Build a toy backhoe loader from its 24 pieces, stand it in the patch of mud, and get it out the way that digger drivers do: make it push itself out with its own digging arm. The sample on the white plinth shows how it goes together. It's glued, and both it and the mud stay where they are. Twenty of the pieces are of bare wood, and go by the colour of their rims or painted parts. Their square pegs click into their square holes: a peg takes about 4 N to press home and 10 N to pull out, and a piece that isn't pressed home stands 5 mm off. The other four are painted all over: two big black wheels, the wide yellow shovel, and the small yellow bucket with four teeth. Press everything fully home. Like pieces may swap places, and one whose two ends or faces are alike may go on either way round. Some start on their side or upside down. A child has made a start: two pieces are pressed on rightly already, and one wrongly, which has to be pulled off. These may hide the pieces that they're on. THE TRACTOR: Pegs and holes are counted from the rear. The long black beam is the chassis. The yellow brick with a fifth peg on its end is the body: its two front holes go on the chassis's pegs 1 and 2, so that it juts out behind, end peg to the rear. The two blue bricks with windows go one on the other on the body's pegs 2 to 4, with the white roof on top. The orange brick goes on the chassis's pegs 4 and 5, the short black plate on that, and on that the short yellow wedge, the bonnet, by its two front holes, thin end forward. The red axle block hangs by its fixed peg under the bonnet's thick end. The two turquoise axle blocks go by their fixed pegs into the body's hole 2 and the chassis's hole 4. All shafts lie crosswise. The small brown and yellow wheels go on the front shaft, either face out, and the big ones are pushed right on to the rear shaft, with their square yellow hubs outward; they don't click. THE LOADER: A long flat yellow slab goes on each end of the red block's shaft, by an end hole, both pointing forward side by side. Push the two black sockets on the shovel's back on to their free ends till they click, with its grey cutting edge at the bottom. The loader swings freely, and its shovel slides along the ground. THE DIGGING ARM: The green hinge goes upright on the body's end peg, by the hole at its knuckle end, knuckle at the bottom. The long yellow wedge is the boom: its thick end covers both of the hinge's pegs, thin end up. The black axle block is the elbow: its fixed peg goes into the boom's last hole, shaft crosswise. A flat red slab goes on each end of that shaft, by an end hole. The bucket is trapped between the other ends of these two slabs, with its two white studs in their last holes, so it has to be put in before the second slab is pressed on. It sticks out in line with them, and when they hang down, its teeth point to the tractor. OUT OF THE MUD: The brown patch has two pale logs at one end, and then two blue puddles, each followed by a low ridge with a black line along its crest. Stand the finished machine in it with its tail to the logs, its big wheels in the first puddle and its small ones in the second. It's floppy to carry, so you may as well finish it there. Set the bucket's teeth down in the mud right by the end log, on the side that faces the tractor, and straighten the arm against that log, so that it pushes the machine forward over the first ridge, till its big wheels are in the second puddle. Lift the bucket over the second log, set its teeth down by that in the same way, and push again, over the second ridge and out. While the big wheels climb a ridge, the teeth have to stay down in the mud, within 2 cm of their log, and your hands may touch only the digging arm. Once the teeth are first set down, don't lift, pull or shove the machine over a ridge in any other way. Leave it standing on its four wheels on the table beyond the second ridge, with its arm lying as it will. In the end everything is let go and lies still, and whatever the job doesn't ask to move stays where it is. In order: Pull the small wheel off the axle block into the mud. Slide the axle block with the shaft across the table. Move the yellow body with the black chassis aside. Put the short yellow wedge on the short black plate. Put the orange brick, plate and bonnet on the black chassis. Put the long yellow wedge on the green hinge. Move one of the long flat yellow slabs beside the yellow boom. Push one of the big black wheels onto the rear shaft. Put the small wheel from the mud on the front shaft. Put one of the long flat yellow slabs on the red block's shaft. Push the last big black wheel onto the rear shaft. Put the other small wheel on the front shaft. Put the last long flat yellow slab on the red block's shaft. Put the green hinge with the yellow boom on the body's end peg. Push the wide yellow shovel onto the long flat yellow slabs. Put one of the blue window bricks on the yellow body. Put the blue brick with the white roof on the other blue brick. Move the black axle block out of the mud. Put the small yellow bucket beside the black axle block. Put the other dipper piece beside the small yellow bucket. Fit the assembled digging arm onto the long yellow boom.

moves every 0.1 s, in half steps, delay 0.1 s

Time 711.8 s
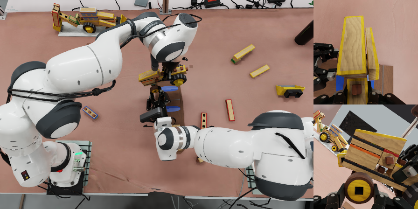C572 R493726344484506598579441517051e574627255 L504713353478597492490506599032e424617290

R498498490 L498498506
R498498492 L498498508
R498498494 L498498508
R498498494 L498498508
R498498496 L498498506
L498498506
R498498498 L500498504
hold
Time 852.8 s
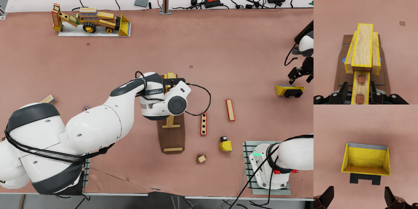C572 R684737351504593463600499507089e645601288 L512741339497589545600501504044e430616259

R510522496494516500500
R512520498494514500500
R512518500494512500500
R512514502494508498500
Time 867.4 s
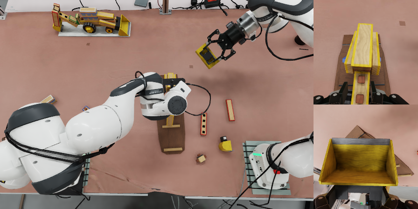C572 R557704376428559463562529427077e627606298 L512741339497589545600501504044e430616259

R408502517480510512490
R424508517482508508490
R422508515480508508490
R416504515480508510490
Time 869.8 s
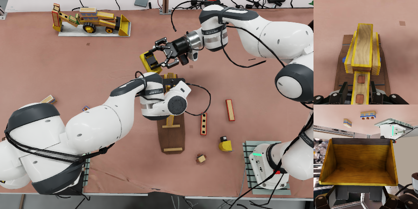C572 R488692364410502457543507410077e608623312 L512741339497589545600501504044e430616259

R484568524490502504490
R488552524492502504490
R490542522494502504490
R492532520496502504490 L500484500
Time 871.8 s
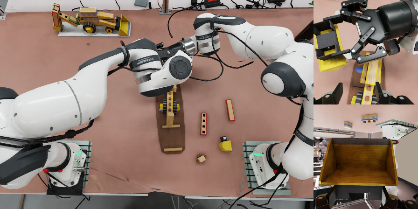C572 R485703367410497457543503410077e605634319 L506703347492593536599502517061e413604265

R504500496 L478422522488490498500
R504500496 L474422526486488498500
R504500496 L468414532484486498500
R504502496 L474428528488488498500
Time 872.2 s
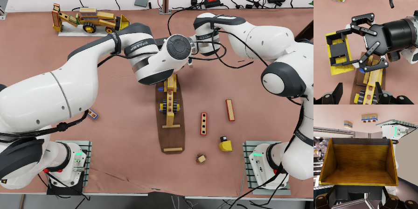C572 R485703367410497457543504410077e605633319 L504693350491595531598503521061e411603267

R504502496 L470428532486486496500
R502504498 L466430534484484496500
L460424542480482494500
L466438536484486496500
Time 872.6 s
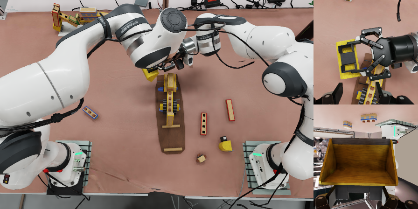C572 R485703367410497457543503410077e605633319 L499682356490597522596503529061e409603270

L458456546482486494500
L451474552480484492500
L441486561476482490500
L445518559480484492500
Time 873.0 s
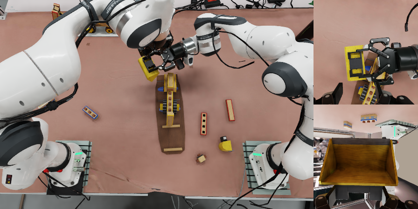C572 R486703367410497457542503410077e605633319 L492676362494599511593502536061e408603273

L457544552486486494500
L474562538490490498500
L490554522494492500500
L502552516
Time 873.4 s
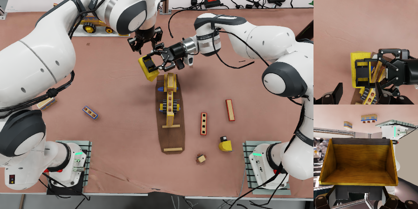C572 R486703367409498458542503409077e605633319 L485680368498600502591501541061e407603277

L506546514
L506544512
L504540512
L502530510
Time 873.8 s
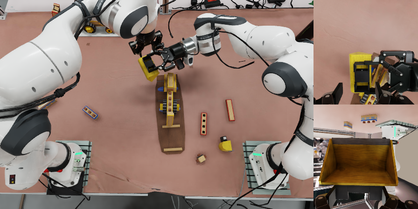C572 R486703367409498458542503409077e605633319 L485686369498600501591502542061e409604277

L502526510
L502524510
L502524510
L504524510
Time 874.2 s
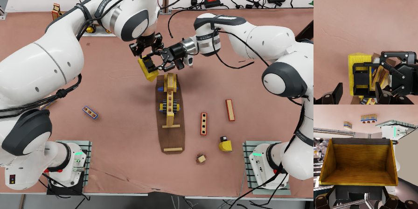C572 R485703367409498458542503409077e605633319 L485689369498600501591502542061e410604277

L504524510
L504524510
L504520512
L502516512
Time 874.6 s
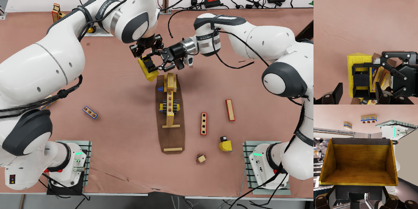C572 R485703367410498458542503409077e605633319 L485691368498600501591502542061e410604277

L502512512
L504510512
L504508512
L504508512
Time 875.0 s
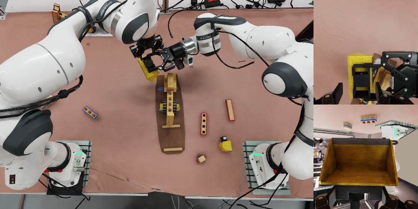C572 R486703367410498457543503410077e605633319 L485692368498600501591502542061e410604277

L502508510
L502506508
L502504504
hold
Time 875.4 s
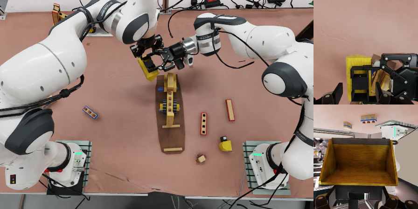C572 R486703367410498457543503410077e605633319 L485693370498600501590501543061e411605278

hold
L502496500
L500496500
L500496500
L500496500
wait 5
L498506498
L496514498
L496518498502500500500
L496526498
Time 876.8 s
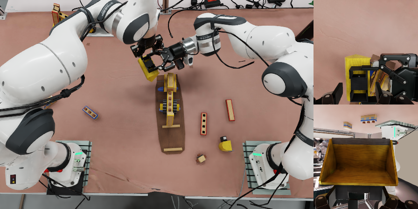C572 R485703367410498457543503410077e605633319 L485693370498600502590501543061e411605278

L496532498
L496536496
L496536496
L496536496502500498500
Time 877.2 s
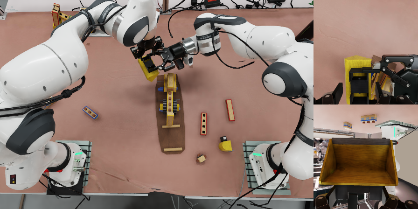C572 R485703367410498457543503410077e605633319 L485696370498600502590501543061e411605278

L498532496
L498532496
L500532494
L500532494
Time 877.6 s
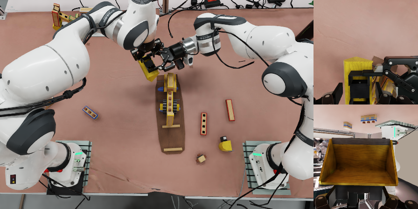C572 R485703367410498457543503410077e605633319 L484700370498600503590501543061e411605278

L502532496
L500526496
L500524498
L500526498
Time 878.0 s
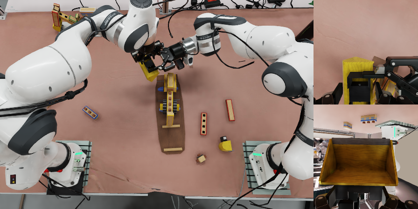C572 R485703367410498457543503410077e605633319 L484703370498600503590500543061e412606278

L500522498
L500522498
L500520498
L502516498
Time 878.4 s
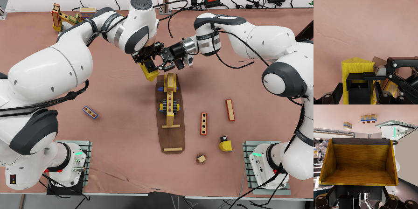C572 R485703367410498457543503410077e605633319 L484705370498600503590500543061e413606278

L500514498
L500512498
L500510498
L500510498
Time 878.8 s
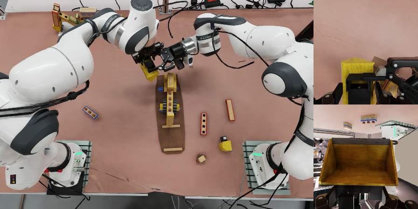C572 R485703367410498457543503410077e605633319 L484706370498600503590500543061e413606278

L500510498
L500506498
hold
hold
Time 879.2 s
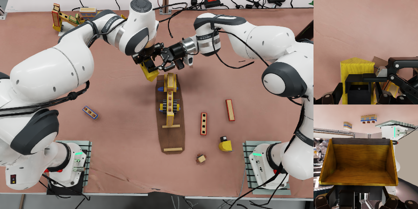C572 R485703367410498457543503410077e605633319 L484707370499600503590500543061e413606278

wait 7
L500496498
L500492498
L500492498
L500492498
L500492498500500500460
L500492498500500500460
L500494498500500500460
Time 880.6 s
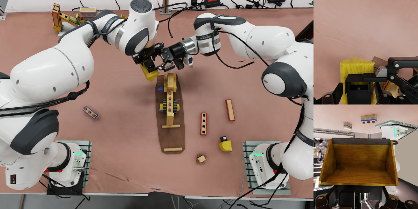C572 R485703367410498457543503410077e605633319 L484707370499600503590500543053e413606278

L500494498500500500460
L500496498500500500460
L500496498500500500460
L500496498500500500460
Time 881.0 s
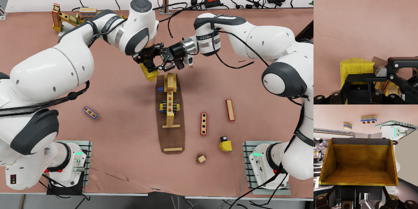C572 R485703367410498457543503410077e605633319 L484707370499600503590500543041e413606278

L500496498
L500496498
L500496498
L500496498
L500496498
L500496498
L500496498
L500496498
L500496498
L500496498
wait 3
R502502502500502500514
R504502502500502500512
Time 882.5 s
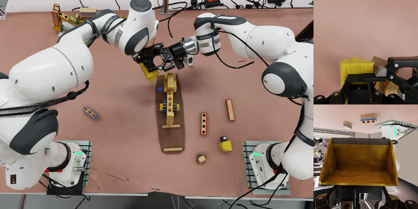C572 R485703367410498457543503410077e605633319 L484706370499600503590500543041e413606278

R504502502500502500512
R504502502500502500508
R514502506 L492506502
R524502512 L488512504
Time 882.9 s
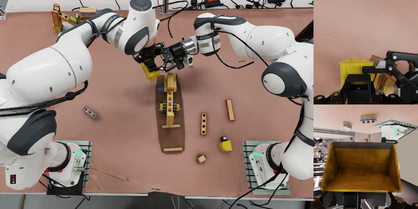C572 R486703367410498457543503410088e605633319 L486705369500600503591498542041e412605277

R546502522 L490512504
R566500529 L492512504
R580500533 L494510504
R586498531 L496508504
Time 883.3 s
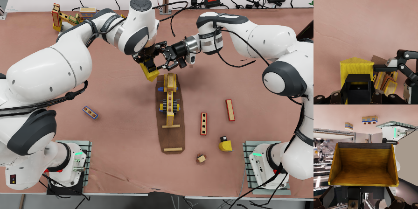C572 R488703369409498458542503409088e606633319 L485705369499600503591499542041e412605278

R564496517 L498510502498494500490
R538494500 L500512498496488498490
R516494488 L504518490492480496490
R506494482 L508524484488474492490
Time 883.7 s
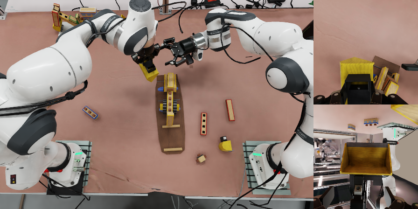C572 R498704375409498459541503409088e609633321 L483706369499600502589500546041e412605278

R506494482 L512530474482466490490
R506494484 L516534470478460488490
R508494488 L518532468474456486490
R506494492 L520530468474454486490
